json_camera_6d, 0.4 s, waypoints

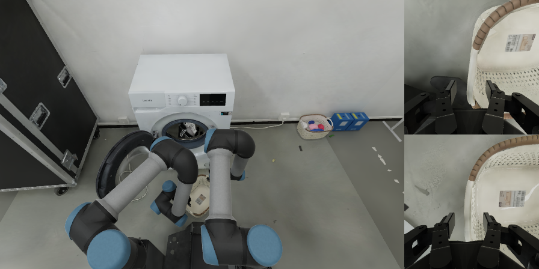R 80 341 1476, -4 67 74, -63 56 -54, 43. L -109 513 1330, 32 71 63, 63 -66 42, 45. Camera 1530, 1 -63 -78
{"right": {"position": [0.080, 0.341, 1.476], "rotation": [0.775, 0.491, -0.398, -0.631, 0.561, -0.536], "gripper": 0.043}, "left": {"position": [-0.109, 0.513, 1.330], "rotation": [-0.706, -0.260, 0.659, 0.630, -0.656, 0.416], "gripper": 0.045}}

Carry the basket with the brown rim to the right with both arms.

{"right": {"position": [0.080, 0.340, 1.476], "rotation": [0.774, 0.492, -0.398, -0.631, 0.556, -0.540], "gripper": 0.000}, "left": {"position": [-0.109, 0.513, 1.330], "rotation": [-0.706, -0.260, 0.659, 0.629, -0.656, 0.416], "gripper": 0.000}}
